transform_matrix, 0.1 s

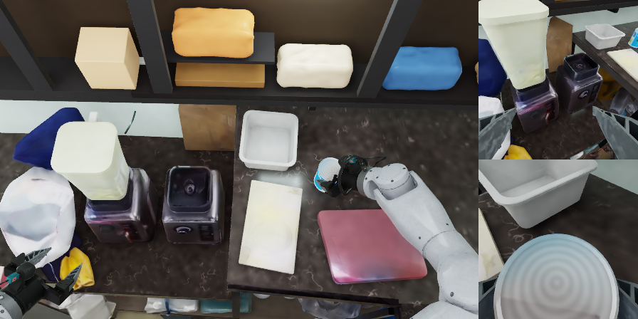R 564 -245 291, 49 51 -71, 72 -70 0, 73. L 255 388 450, 75 -34 -57, -40 -92 1, 83. Camera 25 -7 1437, 45 1 -89, 3 -100 0
right matrix: 0.495 0.717 0.490 0.564 0.508 -0.697 0.506 -0.245 0.705 -0.002 -0.710 0.291; gripper: 0.073
left matrix: 0.525 -0.399 0.752 0.255 -0.217 -0.917 -0.335 0.388 0.823 0.013 -0.568 0.450; gripper: 0.083

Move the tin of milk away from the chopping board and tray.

right matrix: 0.496 0.716 0.491 0.564 0.507 -0.698 0.506 -0.245 0.705 -0.001 -0.709 0.291; gripper: 0.032
